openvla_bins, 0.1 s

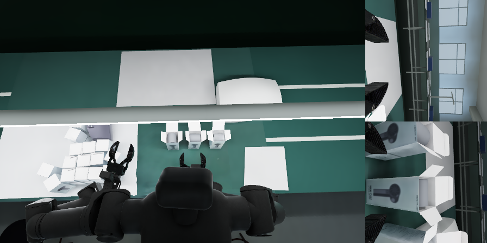R 55 187 1235, -3 -69 73, 100 0 4, 94. L -301 119 1095, 21 -90 38, 98 19 -8, 65. Camera 1362, 0 -36 -93

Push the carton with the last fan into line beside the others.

137 128 128 128 129 128 227 128 128 128 128 128 128 158
